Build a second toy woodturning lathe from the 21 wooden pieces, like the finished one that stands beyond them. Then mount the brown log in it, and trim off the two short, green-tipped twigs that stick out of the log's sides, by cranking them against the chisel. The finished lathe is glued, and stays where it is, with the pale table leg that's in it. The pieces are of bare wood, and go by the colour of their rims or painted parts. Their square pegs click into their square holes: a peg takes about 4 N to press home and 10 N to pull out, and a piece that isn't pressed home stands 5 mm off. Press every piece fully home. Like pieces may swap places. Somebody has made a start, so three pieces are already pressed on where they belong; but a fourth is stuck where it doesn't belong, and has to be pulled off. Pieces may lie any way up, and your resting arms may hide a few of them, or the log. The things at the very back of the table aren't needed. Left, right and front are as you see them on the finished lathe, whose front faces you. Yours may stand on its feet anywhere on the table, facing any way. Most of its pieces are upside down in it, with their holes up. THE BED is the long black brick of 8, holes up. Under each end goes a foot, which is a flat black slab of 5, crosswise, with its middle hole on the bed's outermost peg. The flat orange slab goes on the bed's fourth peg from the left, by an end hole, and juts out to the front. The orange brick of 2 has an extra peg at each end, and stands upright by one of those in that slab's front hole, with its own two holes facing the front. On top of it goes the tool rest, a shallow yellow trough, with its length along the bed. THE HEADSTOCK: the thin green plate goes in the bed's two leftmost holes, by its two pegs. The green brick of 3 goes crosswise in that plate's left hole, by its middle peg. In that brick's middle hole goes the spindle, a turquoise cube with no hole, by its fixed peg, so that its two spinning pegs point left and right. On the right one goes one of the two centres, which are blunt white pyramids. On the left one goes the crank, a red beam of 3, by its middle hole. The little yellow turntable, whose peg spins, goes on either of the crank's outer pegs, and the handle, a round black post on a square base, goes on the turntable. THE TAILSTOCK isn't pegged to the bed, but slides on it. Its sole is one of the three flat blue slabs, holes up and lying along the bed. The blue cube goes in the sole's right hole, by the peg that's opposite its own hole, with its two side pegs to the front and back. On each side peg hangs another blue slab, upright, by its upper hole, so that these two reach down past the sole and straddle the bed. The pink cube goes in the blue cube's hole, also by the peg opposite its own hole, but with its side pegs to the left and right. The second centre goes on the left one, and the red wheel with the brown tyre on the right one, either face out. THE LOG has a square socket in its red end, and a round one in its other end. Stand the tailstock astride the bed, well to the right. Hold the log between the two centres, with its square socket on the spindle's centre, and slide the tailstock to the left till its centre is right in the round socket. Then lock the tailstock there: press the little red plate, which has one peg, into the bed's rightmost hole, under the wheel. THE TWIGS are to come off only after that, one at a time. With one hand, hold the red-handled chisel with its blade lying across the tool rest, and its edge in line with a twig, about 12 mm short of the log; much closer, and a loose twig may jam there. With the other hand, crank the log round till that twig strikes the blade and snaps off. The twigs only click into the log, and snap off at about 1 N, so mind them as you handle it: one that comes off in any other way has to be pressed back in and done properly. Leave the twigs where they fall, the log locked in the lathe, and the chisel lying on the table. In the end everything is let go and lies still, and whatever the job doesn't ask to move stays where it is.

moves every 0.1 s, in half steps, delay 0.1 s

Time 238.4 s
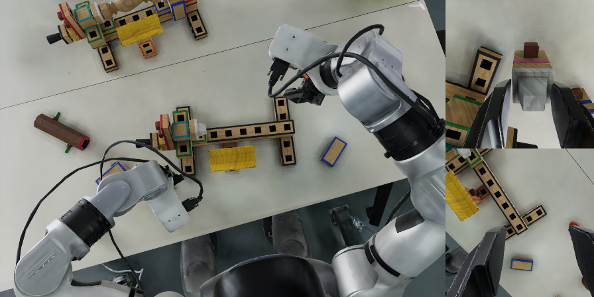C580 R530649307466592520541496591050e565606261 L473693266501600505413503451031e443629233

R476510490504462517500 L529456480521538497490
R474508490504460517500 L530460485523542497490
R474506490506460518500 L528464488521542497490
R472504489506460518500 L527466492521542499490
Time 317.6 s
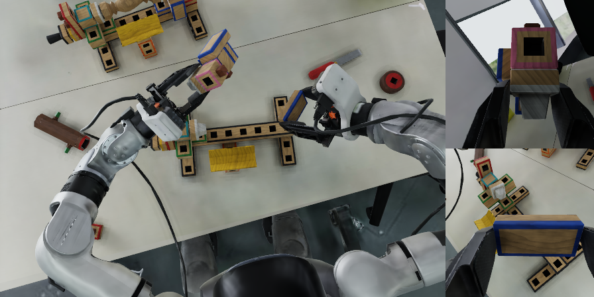C580 R529653298425558532551520584063e592628251 L496643309576484563561554441031e448634244

R484446517517500531490 L508476508499498471490
R486460507510500517490 L501480502504500484490
R489478495502504509490 L496480499505498495490
R493468504505510522490e505588532 L507484504502498482490
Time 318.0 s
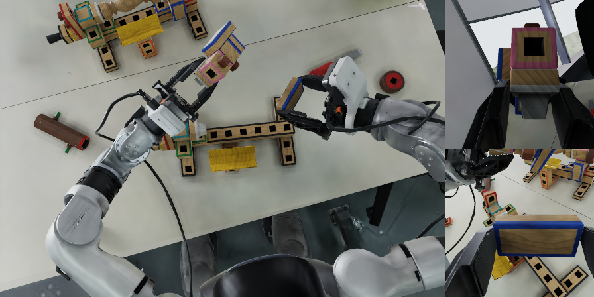C580 R527647301418544536549521585063e593630249 L498642311571474565569542441031e450638247

R492446515514516536490e507600524 L517488508497498468490
R508404525532522549490 L525488508495500460490
R516394535542526547490 L522486509496498458490
R511428533537522542490 L527488507496496458490
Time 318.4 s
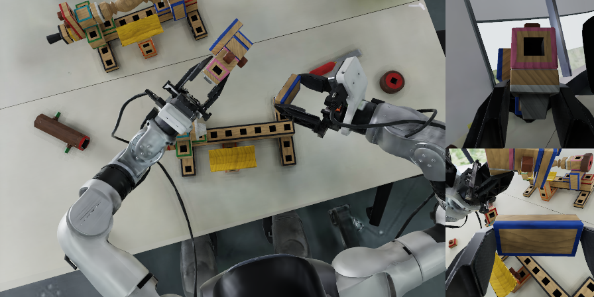C580 R527645304415529545553530580063e594644252 L502643313565465568576526440031e453642250

R511462533530520538490 L528492503497496460490
R507478522521514526490e485566505 L517488498500498473490e515528508
R496484518516508512490e480546516 L512486493503500486490e506516501
R486494515509504504490 L513486489506500493490
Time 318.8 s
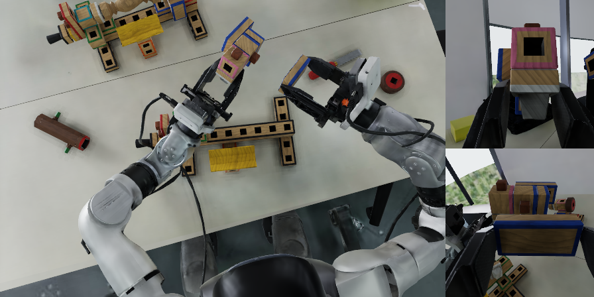C580 R529640309418504557555531578063e593655251 L506644314554456572581505442031e457648253

R482502514506502501490 L522490485505502495490
R483506512 L523494483505504497490
R485502511503500503490 L518490486505502497490
R485500511 L518492486505504495490
